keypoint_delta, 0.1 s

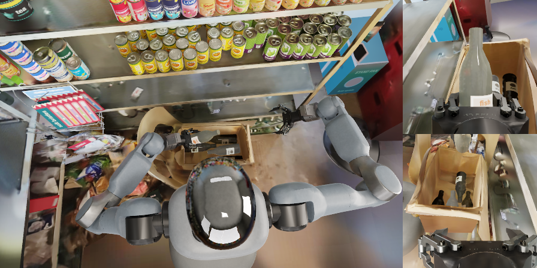R 321 1202 453, -65 75 7, -9 -17 98, 103. L -21 1239 388, 69 66 29, 22 20 -96, 57. Camera 951, -2 95 31, 100 2 0

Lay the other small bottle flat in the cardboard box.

R500500500500499505500501496 L508499499490492538508508460
